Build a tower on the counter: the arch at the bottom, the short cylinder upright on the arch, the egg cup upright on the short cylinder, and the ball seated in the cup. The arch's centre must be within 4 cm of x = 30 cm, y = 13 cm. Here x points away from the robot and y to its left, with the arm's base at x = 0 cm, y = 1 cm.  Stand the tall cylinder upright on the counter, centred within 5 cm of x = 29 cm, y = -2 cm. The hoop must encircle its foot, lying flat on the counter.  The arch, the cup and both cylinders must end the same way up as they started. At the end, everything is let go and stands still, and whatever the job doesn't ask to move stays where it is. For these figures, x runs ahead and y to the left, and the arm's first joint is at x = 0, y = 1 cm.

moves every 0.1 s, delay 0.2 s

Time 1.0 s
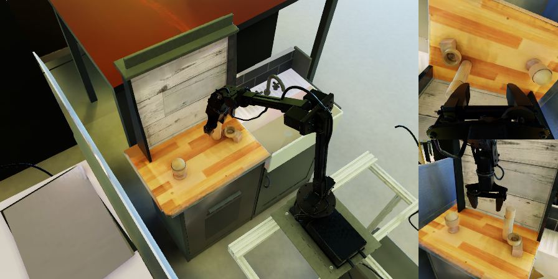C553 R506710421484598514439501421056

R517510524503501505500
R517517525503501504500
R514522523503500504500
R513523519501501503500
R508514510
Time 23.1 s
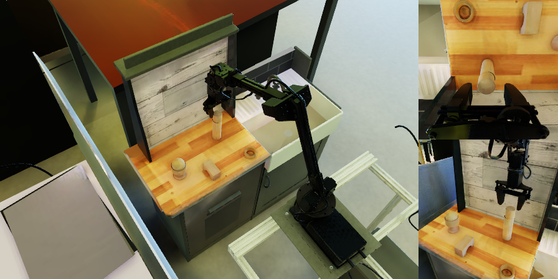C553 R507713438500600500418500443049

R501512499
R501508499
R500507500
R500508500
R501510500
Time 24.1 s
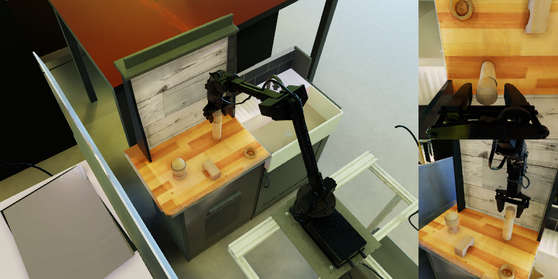C553 R507719439500600500418500443049

hold
hold
hold
hold
hold
R500500500500500500469
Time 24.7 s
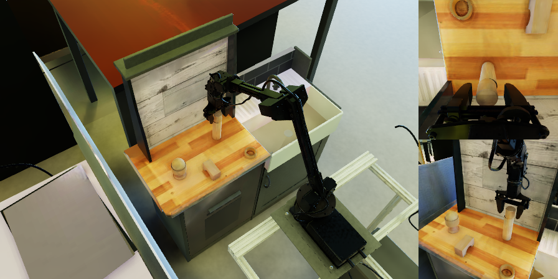C553 R507720439500600500418500443049

R499500500500500500469
R499500500500500501481
R500499501500500501491
R500500500499500500491
R500500500500500500491
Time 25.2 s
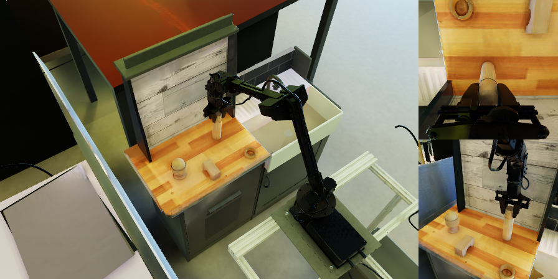C553 R507720439500600500418500443028

R499487501
R498474500501500501490
R496476487
R492478477
R491489468
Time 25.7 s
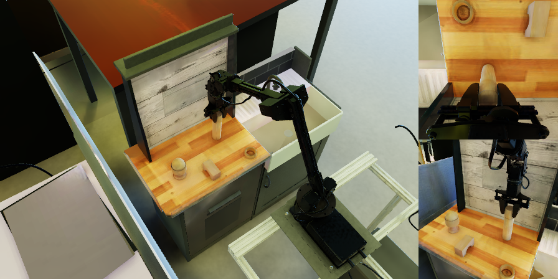C553 R507718438501600499418500443028

R490501462
R490503467
R490506468
R491509466
R492509468
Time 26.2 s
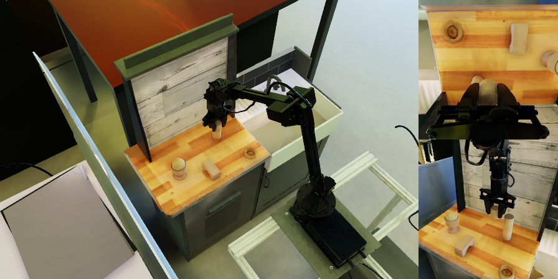C553 R507716425501600499417500444028

R491511468
R491513468
R493513469
R493505480
R495507487
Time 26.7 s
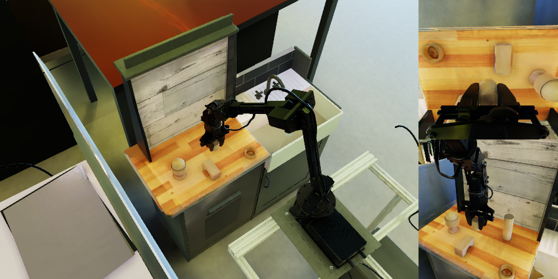C553 R505724411501600500417501445028

R496510489
R498512488
R497511489
R497509491499500500490
R498509492
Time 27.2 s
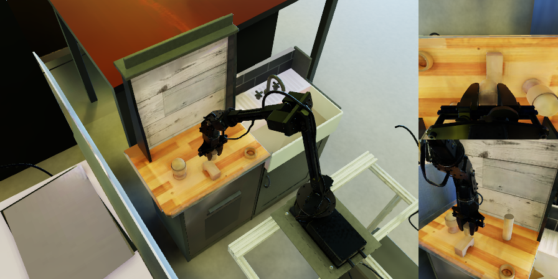C553 R503727407499600501417500444028

R498509493
R499509493
R498508492
R499507493
R499504495
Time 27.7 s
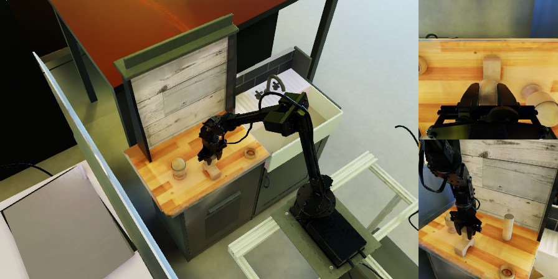C553 R503731405499600501418500443028

R498502496
R498501497
R498501497
R499502496
R499501498
hold
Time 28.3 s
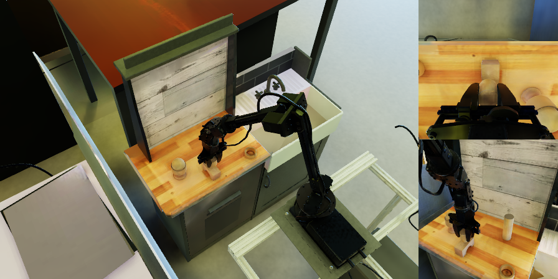C553 R503732404500600501418500443028

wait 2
R500503499499500499490
R499506498
R500508499
R499507500
R499504500
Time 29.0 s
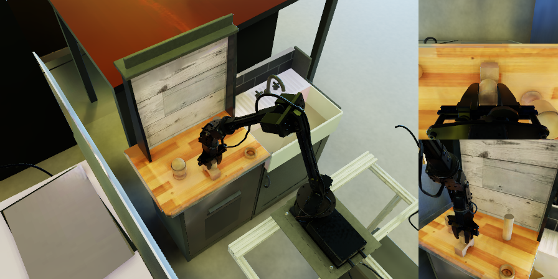C553 R503734403501600500418501443028

R500502501
hold
hold
hold
R499500500501500501522
R499499500501500501522
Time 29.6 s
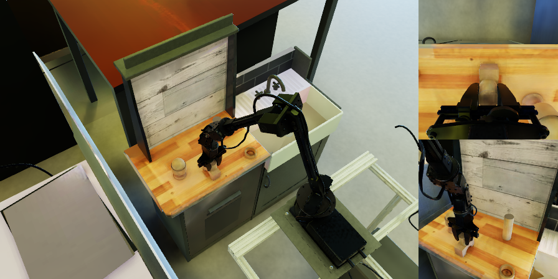C553 R503735403501600500418501443028

R500500500500500500516
hold
hold
hold
hold
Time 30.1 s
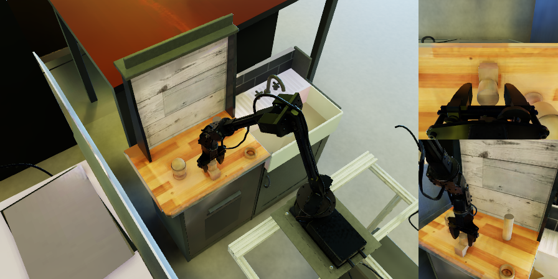C553 R503735403500600501418501443049

R499488501
R497476502501500501500
R500470508
R501466516
R503472528
R505477536500500501500
R506486529
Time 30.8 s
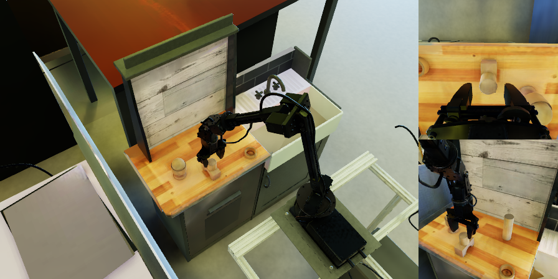C553 R503726404502600499419501442049

R507489531
R507487534
R507489533
R509493534
R509494533
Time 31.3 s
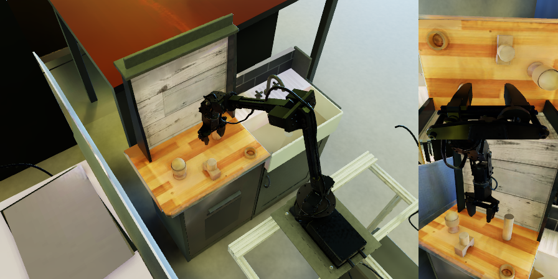C553 R503718418500600501419500441049

R508495531
R507497522
R506503518
R505506516
R505507514
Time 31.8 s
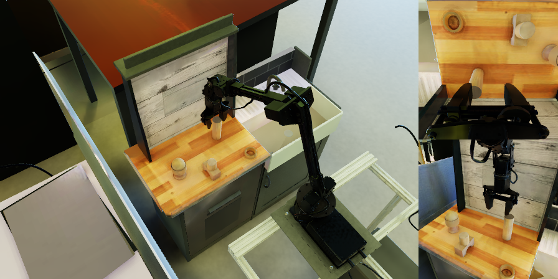C553 R505715430499600501418500442049

R506506512
R505505511
R505504510
R505504509
R504504508
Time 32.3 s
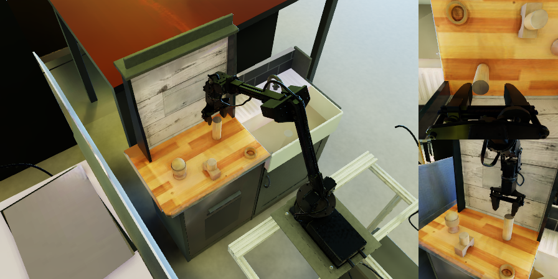C553 R506717435499600501418500442049

R504503508
R504502505
R503501503
R504500503
R503499503
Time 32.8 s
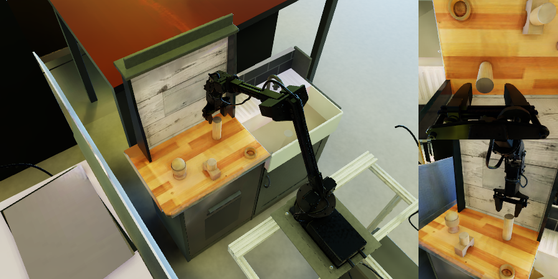C553 R506719438500600500418500443049

R503500503
R503500502
R502500502
hold
hold
hold
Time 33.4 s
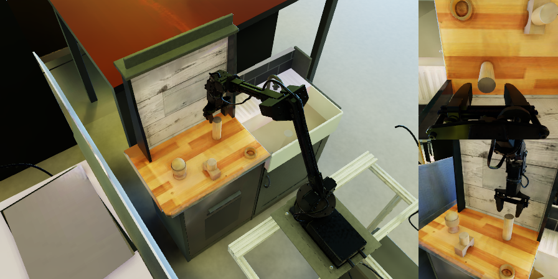C553 R507719438500600500418500442049

hold
R500506500
R501513500
R501516500
R501516500
R500511499
R501509499
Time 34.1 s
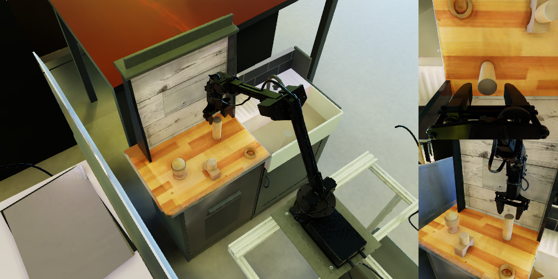C553 R506722439500600500418500442049

R501510499
R501510499
R501510499
R501510499
R500510499
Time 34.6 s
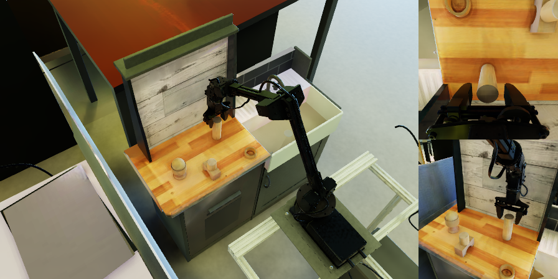C553 R507726439500600500418500442049

R501508499
R501505500
R500503499
R500502499
hold
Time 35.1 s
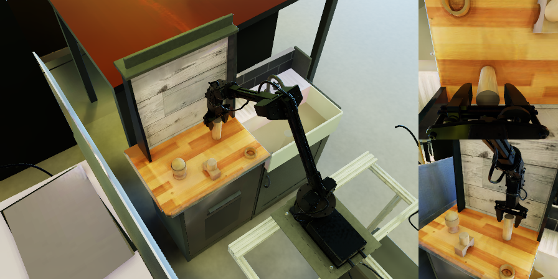C553 R507729439500600500418500442049

hold
hold
hold
hold
hold
hold
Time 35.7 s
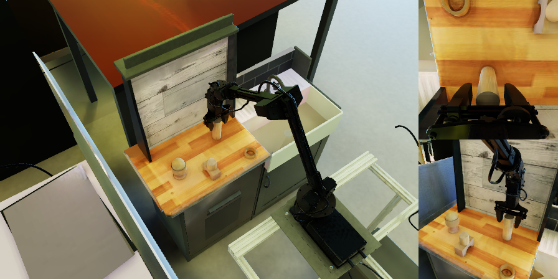C553 R507729439500600500418500442049

R500500500500500500470
R500501500500500499470
R500500500500500500482
R500500500500501500491
R500500500500500500491
R500500500500500500491
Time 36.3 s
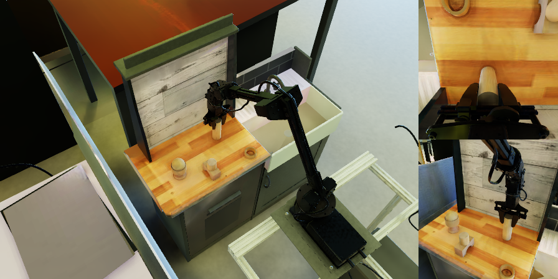C553 R507729439500600500418500442029

R499487501
R498474502501500501490
R507470495497501499490
R515469489493503497490
R524474486491503495490
R530482484491504495490
R526488487492503496490
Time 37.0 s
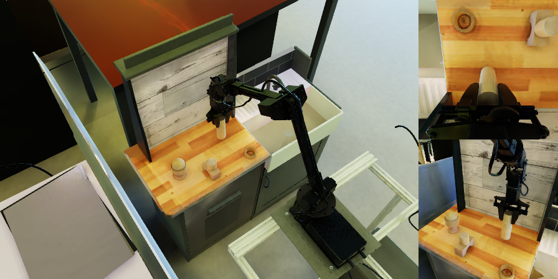C553 R511722435506600492418500443029

R526490486492503497490
R527492485492504497490
R527495484491504496490
R516494492495502498490
R512500494496501498490
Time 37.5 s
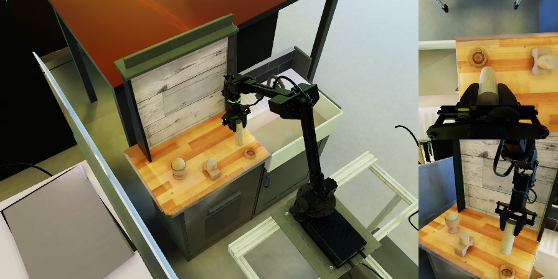C553 R524719427515596476415500447029

R511503494496501498490
R512505493496501497490
R511505495497501498490
R509504496497501498490
R507503497497500498490
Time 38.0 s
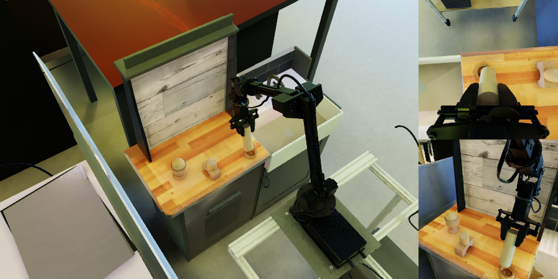C553 R530721424518593469414499449029

R506503497
R507503497497500499490
R507504497497501498490
R505503498
R504501498
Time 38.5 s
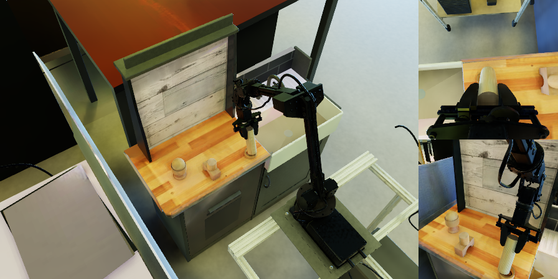C553 R532722422519592466413499450029

R502500499
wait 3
R499502504502500501490
R497507506504500502490
R497507507505500503490
R498506506505500502490
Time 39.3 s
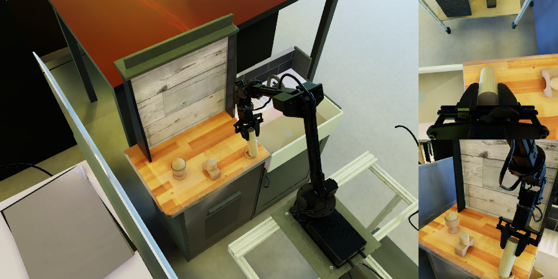C553 R533723422519592465413499451029

R497502505505500502490
R497498506505500503490
R498498504507499504490
R499498503508500504490
R501497500509500505490
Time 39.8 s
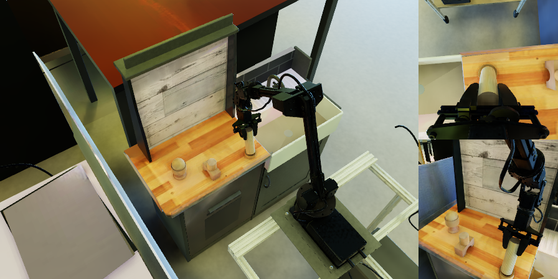C553 R532726425515595472413499451029

R501497500511499506490
R501497499511499506490
R501497497511499506490
R500498496511499506490
R499498495509498505490
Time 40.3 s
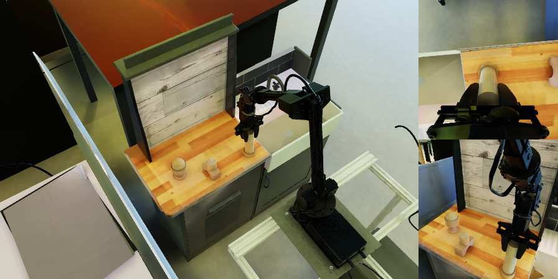C553 R533727424507599487413500451029

R498497497506498503490
R498499498504500503490
R499501500504502504490
R500502500502502503490
R500504500500500501490
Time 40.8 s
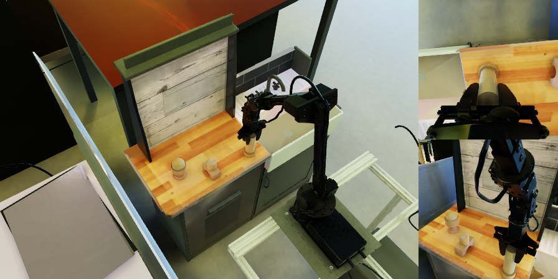C553 R534728422502600498413501451029

R499503500
hold
hold
hold
hold
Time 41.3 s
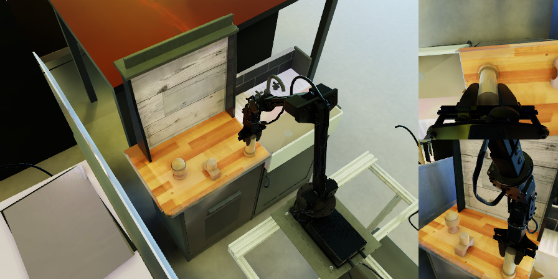C553 R534729422501600499413501450029

hold
hold
hold
R499499501500500500527
R499499501500500500527
R499500500500500500519
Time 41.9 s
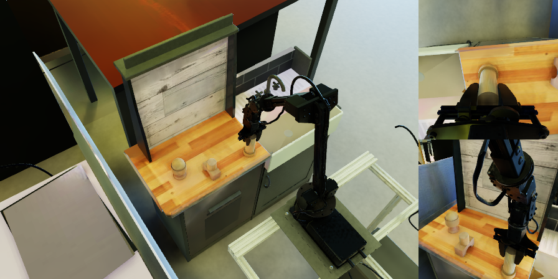C553 R534729422500600500413500450033

hold
hold
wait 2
R499488500
R498476502501500501500
R494469500501498501500
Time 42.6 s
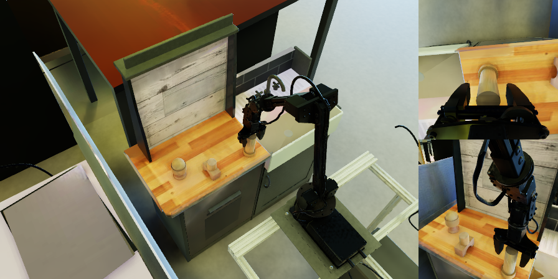C553 R534729422500600499413500450055

R489463500502496501500
R478473496502494501500
R468483492501492501500
R470491490500492500500
R468495488500491499500
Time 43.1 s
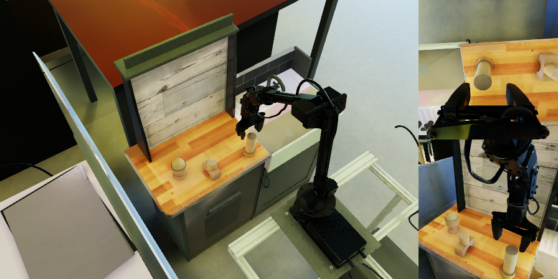C553 R530718421500600499415499447055

R464497488500490500500
R466498489500490500500
R466502487500489498500
R464503487500488498500
R468503488500489498500
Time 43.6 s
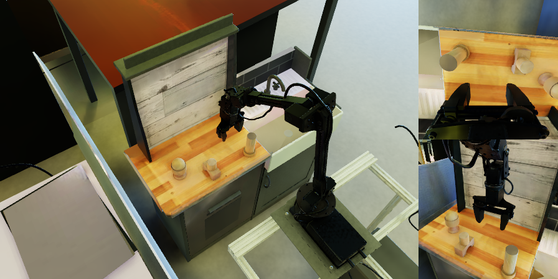C553 R515714418499600500423499436055

R469504487500490498500
R466503487500490498500
R468503488500491499500
R467503487500491499500
R465504486500491498500
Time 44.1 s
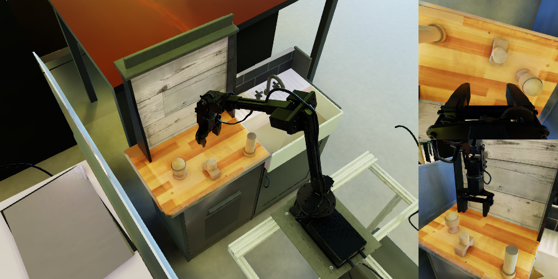C553 R499715413498600499434498425055

R468505488501491498500
R468507487501489498500
R469508488500489498500
R472509489500489498500
R483508492501492498500
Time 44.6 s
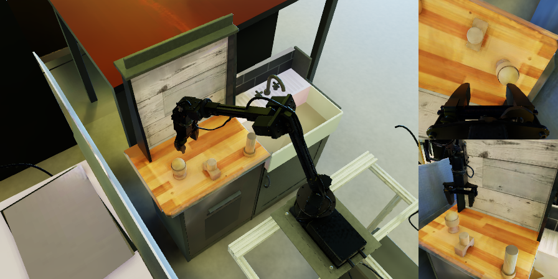C553 R483716409498600499445498417055

R488510494501494499500
R489510496501495499500
R490511497501495499500
R491510496501496499500
R493507497501496499500
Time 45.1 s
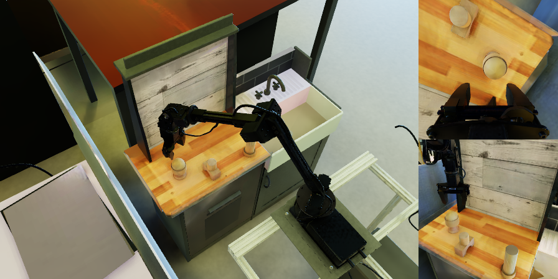C553 R475720406499600499453498412055

R494506498501496499500
R494506499501497500500
R494506499501497500500
R494507498501496499500
R495504498501497499500
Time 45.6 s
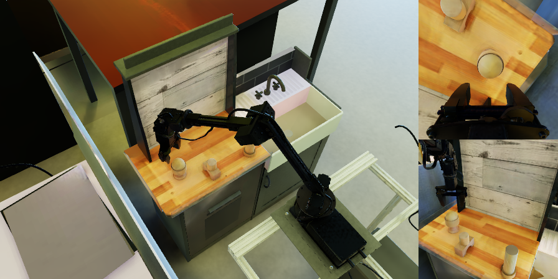C553 R472723405499600499456498410055

R498503498
hold
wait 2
R502509499
R504518497
R505521497
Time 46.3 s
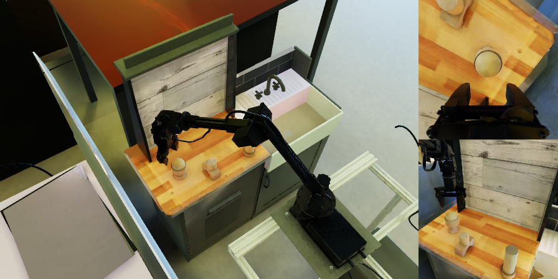C553 R470724404499600499458499409055

R506520497
R505514498
R505507498
R506504497
R507502496
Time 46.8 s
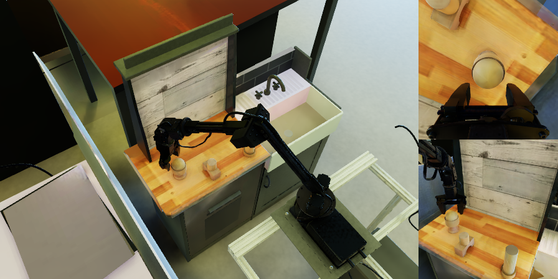C553 R471731404499600500458499409055

R508500496
R507499497
R506497497
R506497497
R506497498
